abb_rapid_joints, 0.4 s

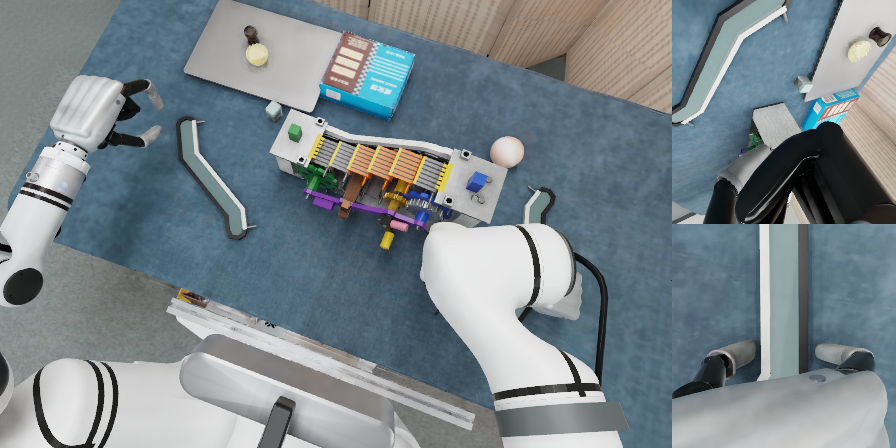R joints 101 -114 -34 -65 109 60 -10, 346 -336 14, 34 5 -94, 15 -99 0, 52, tips 2 91 131, -7 136 148, -14 81 85, -30 80 74, -46 82 66. L joints -28 -73 24 -99 62 106 1, 346 370 187, 46 -56 -69, 88 16 45, 26, tips 8 96 122, 27 120 144, 22 86 74, 40 82 70, 57 84 62. Camera 138 -5 751, 24 8 -97, 33 -94 1
T_ROB_R: MoveAbsJ [101.3,-113.6,-34.0,-64.7,108.6,60.1,-9.9], vmax, fine, tool0;
T_ROB_R: g_MoveTo 52.2;
T_ROB_R: Set_thumb [2.3,90.7,131.3];
T_ROB_R: Set_index [-7.0,136.2,147.6];
T_ROB_R: Set_middle [-13.6,80.8,85.4];
T_ROB_R: Set_ring [-29.8,80.4,74.2];
T_ROB_R: Set_little [-46.4,81.9,66.3];
T_ROB_L: MoveAbsJ [-27.9,-72.9,24.1,-98.7,61.7,105.8,0.6], vmax, fine, tool0;
T_ROB_L: g_MoveTo 26.4;
T_ROB_L: Set_thumb [8.0,96.4,121.8];
T_ROB_L: Set_index [27.4,120.1,144.2];
T_ROB_L: Set_middle [21.6,86.0,73.6];
T_ROB_L: Set_ring [40.4,81.7,69.7];
T_ROB_L: Set_little [56.8,83.9,61.6];

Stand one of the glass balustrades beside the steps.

T_ROB_R: MoveAbsJ [100.6,-113.9,-33.9,-63.6,108.6,60.1,-10.7], vmax, fine, tool0;
T_ROB_R: g_MoveTo 42.1;
T_ROB_R: Set_thumb [2.4,92.4,129.4];
T_ROB_R: Set_index [-7.3,131.6,147.2];
T_ROB_R: Set_little [-46.5,81.8,66.5];
T_ROB_L: g_MoveTo 30.7;
T_ROB_L: Set_thumb [7.9,96.9,121.1];
T_ROB_L: Set_index [27.4,120.0,144.2];
T_ROB_L: Set_little [56.8,83.9,61.7];
